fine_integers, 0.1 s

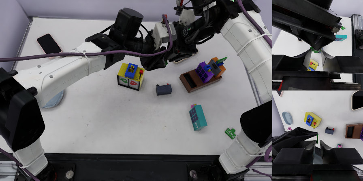R 367 -120 214, 25 46 -85, 17 -89 -43, 20. L 364 -100 201, 17 -89 -43, -98 -19 0, 39. Camera -2 8 698, 44 -3 -90, 0 -100 3
36673,-12015,21409,-26453,-1424,-3984,1986,36390,-9996,20091,16966,-14043,10708,3920

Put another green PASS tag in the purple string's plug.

37397,-11461,20813,-26377,-1375,-4031,1925,36381,-10000,20094,16960,-14044,10704,0
